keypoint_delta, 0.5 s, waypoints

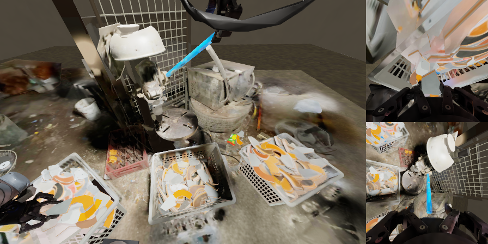R 83 42 436, -13 78 62, -13 -63 76, 87. L -605 663 120, 53 82 22, -34 -4 94, 52. Camera 1016, -2 69 72, 100 3 0

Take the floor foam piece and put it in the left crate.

R500500500501503497500497503 L497506489514502464487499540
